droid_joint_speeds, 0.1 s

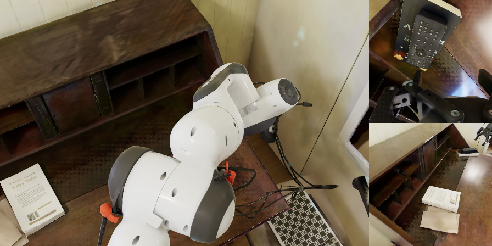R joints -51 28 -4 -102 42 126 -136, 463 -480 117, 44 25 -86, -77 60 -22, 84. Camera -135 -68 1198, 50 -25 -83, -44 -90 0

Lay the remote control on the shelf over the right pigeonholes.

[-0.15, 0.27, -0.04, 0.34, 0.18, -0.27, 0.09, 0.00]
